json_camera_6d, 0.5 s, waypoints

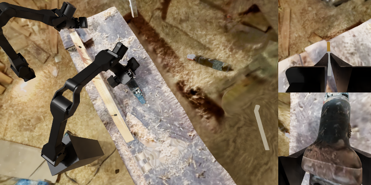R -53 -82 895, 43 30 85, -76 62 17, 66. L -395 -434 1023, 7 -35 93, 100 -2 -8, 4. Camera 860, 0 -32 -95
{"right": {"position": [-0.053, -0.082, 0.895], "rotation": [0.478, 0.725, -0.496, -0.763, 0.622, 0.174], "gripper": 0.066}, "left": {"position": [-0.395, -0.434, 1.023], "rotation": [-0.043, -0.936, -0.348, 0.996, -0.015, -0.083], "gripper": 0.004}}

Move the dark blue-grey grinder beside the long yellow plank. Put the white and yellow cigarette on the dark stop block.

{"right": {"position": [-0.053, -0.078, 0.896], "rotation": [0.472, 0.726, -0.501, -0.772, 0.614, 0.163], "gripper": 0.086}, "left": {"position": [-0.394, -0.434, 1.023], "rotation": [-0.043, -0.937, -0.347, 0.996, -0.013, -0.087], "gripper": 0.023}}
